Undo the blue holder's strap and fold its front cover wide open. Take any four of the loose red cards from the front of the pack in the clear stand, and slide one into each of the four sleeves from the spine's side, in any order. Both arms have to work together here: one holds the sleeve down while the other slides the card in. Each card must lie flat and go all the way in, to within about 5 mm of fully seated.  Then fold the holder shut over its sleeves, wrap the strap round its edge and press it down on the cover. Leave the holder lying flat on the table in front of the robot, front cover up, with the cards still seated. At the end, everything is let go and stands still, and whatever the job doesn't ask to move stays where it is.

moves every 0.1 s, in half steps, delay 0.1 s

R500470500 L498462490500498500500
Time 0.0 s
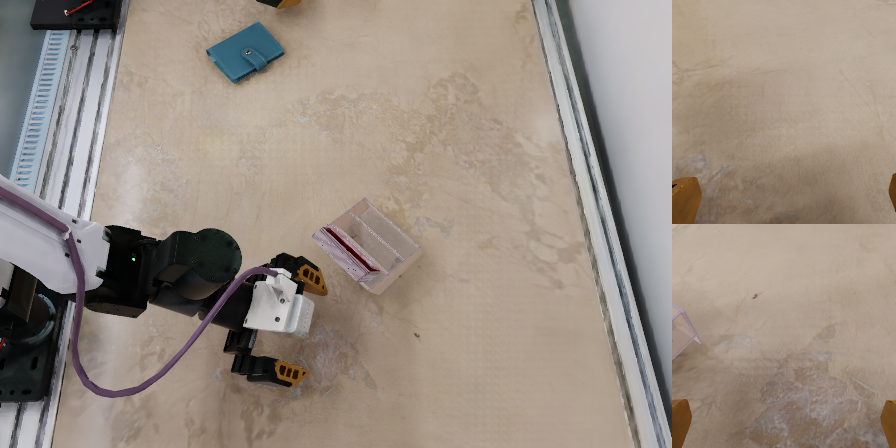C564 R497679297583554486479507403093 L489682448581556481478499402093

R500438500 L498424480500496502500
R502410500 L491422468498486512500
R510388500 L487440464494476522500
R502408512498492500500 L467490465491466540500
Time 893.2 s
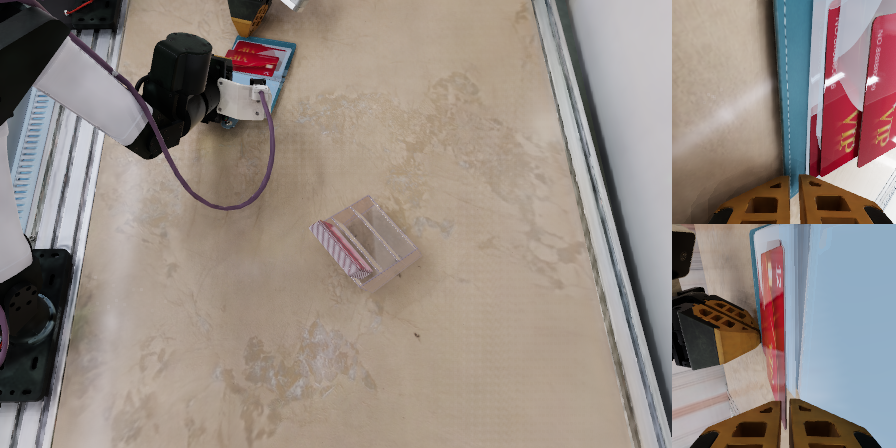C564 R459684405522550584486587452001 L461691427482574436480433428000

R504496492500512500500 L497556540530506497500
R506496490500514500500 L497556540530506497500
R508496490500516500500 L497556540530506497500
R510496492500516500500 L497556540530506495500
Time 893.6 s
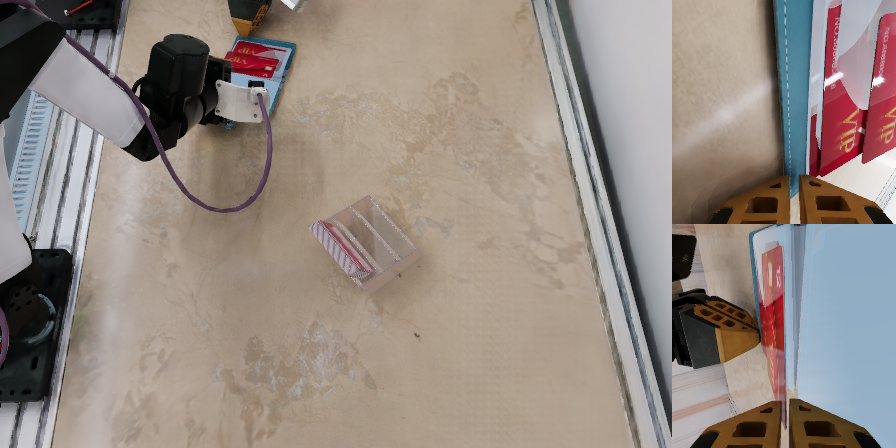C564 R459684404523550584485587452001 L461691427482574436480433428000

R510496494500514500500 L497556540530506495500
R510496496500512500500 L497556540530506497500
R510496496502512500500 L497556540530506497500
R510496496502512500500 L497556540530506497500
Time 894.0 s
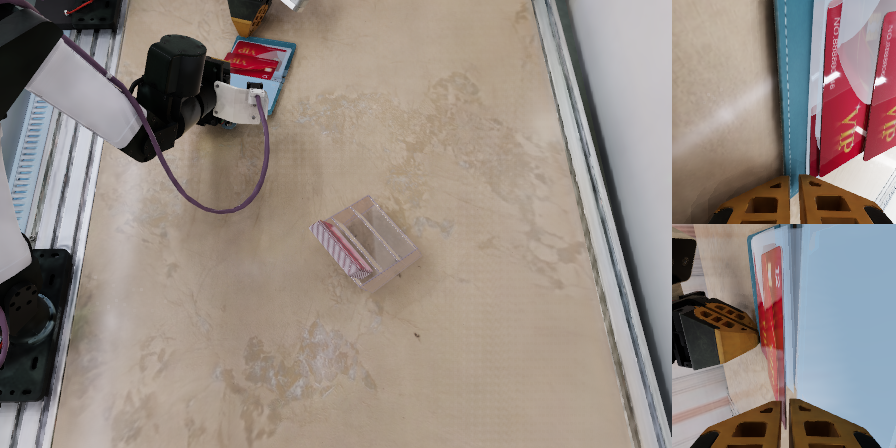C564 R458684403524550583484587452001 L461691427482574436480433428000

R512496496502512500500 L497556540530506495500
R510496498500510500500 L497556540530506497500
R510496498500510500500 L497556540530506497500
R510496498500510500500 L497556540530506495500
R512496498500510500500 L497556540530506495500
R512496498500510500500 L497556540530506497500
R510496498500510500500 L497554540530506497500
R510496500500510500500 L497556540530506497500
R510496500500510500500 L497556540530506495500
R510496498500510500500 L499556540530506495500
R512496498500510500500 L497556540530506497500
R512496498500510500500 L497556540530506497500
R510496498500510500500 L497556540530506497500
R510496500500510500500 L497556540530506495500
R510496500500510500500 L497554540530506495500
R510496498500510500500 L497556540530506497500
R512496498500510500500 L497554540530506497500
R512496498500510500500 L497556540530506497500
R510496498500510500500 L497556540530506495500
R510496500500510500500 L499554540530506495500
R510496500500510500500 L497556540530506497500
R510496498500510500500 L497556540530506497500
R512496496500510500500 L497556540530506495500
R512496494500510500500 L499554540530506495500
R512496494500510500500 L497556540530506497500
R510496492500510500500 L497554540530506497500
R510496492500510500500 L497554540530506495500
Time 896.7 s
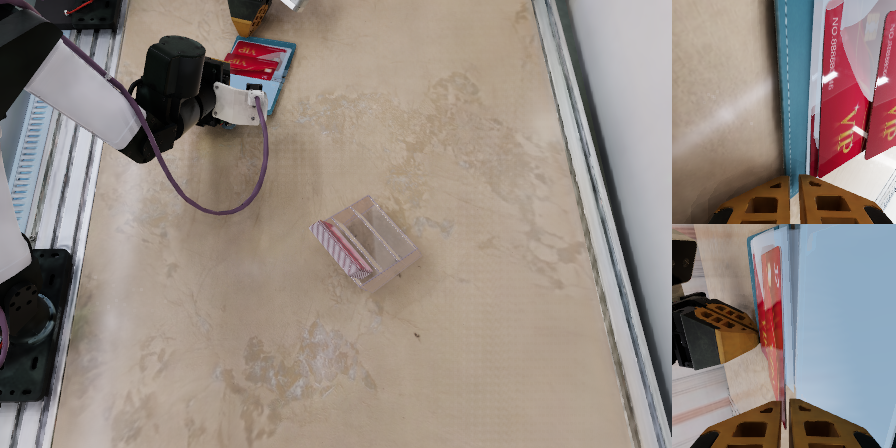C564 R458684403525550583484587453001 L461691427482574436480433428000

R510494490500510500500 L497556540530506495500
R510494490500510500500 L497556540530506497500
R510494488500510500500 L497554540530506497500
R512494492500510500500 L497554540530506495500
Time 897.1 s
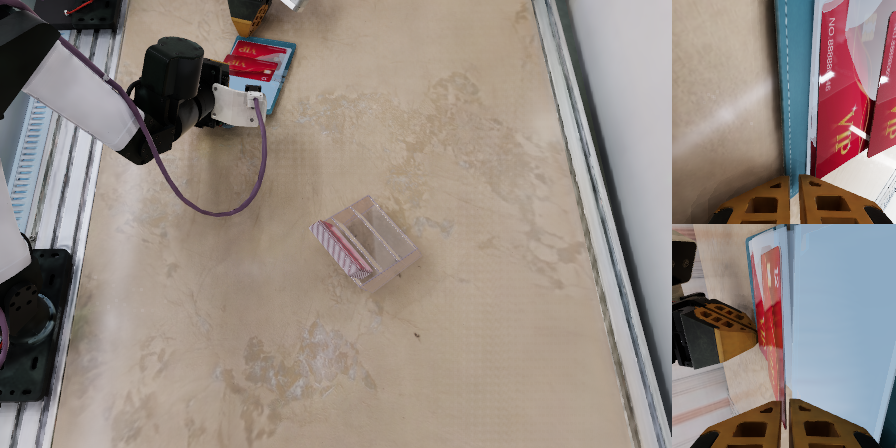C564 R458684402525550583484587453001 L461691427482574436480433428000

R512496492500510500500 L497556540530506495500
R512496494500510500500 L497556540530506497500
R512496492500510500500 L497556540530506497500
R512496494500510500500 L497554540530506495500
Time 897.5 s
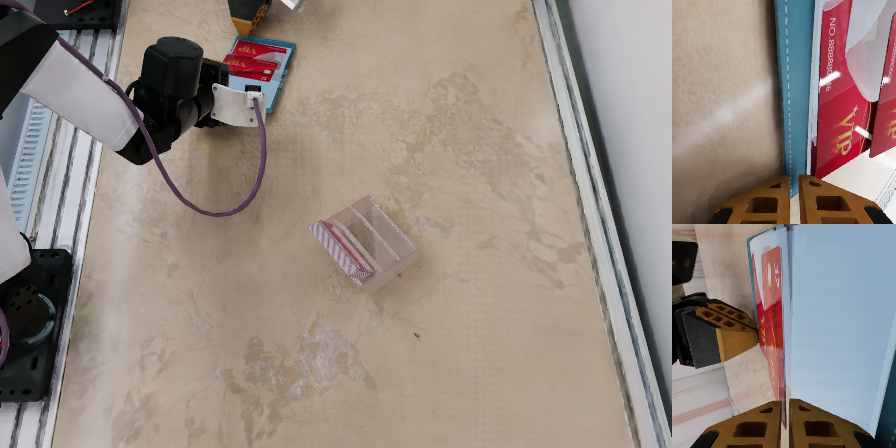C564 R458683402525550583484587453001 L461691427482574436480433428000

R512496494500508500500 L497554540530506495500
R512496494502508500500 L497556540530506497500
R512496496502508500500 L497554540530506495500
R512496496500508500500 L497554540530506495500
R512496496500508500500 L497554540530506497500
R512496496500508500500 L497556540530506497500
R514496496500508500500 L497556540530506497500
R512496496500508500500 L497554540530506495500
R512496496500508500500 L497554540530506495500
R512496496500508500500 L497554540530506497500
R514496496500508500500 L497556540530506495500
R514496496500508500500 L497556540530506495500
R512496496500508500500 L497556540530506497500
R512496496500508500500 L497554540530506497500
R512496496500508500500 L497554540530506497500
R512496496500508500500 L497554540530506495500
R512496496500508500500 L497556540530506497500
R506500498500504500500 L499544534524506494500
R502506500498500500500 L501532528520504494500
R498506502498498500500 L502524524516504494500
R496506504498496502500 L502518520512502496500
R496506504 L502510514508502496500
R496506504 L502504510506500496500
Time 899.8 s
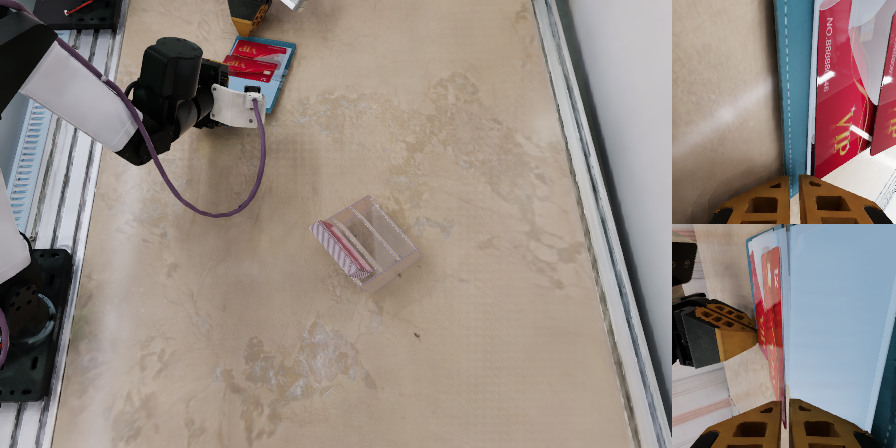C564 R458683402526550583483587453001 L461691427482574436479433428000

R498502502500498500500 L502496506502500496500
R502500500500500500500 L502490502498498498500
L502484502
L504476500498498498500
L504470498
L504466498
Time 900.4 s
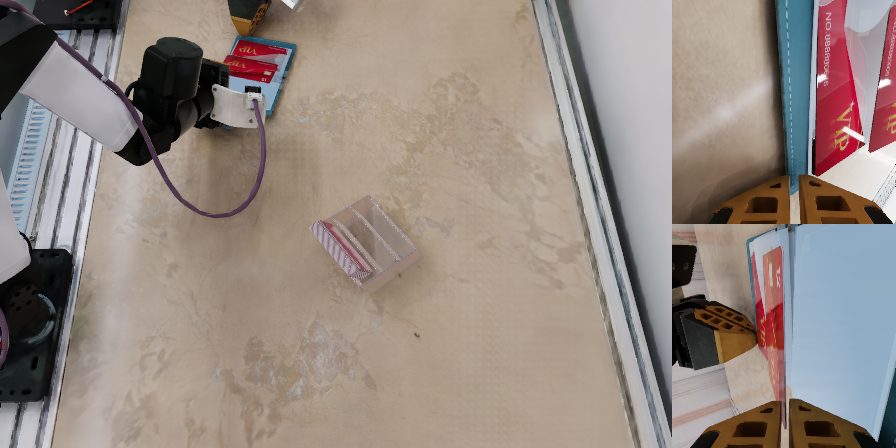C564 R458683402526550583483587453001 L461690427481574436480433429000

L504462496
L506458494498496496500
L510454490
L512454486
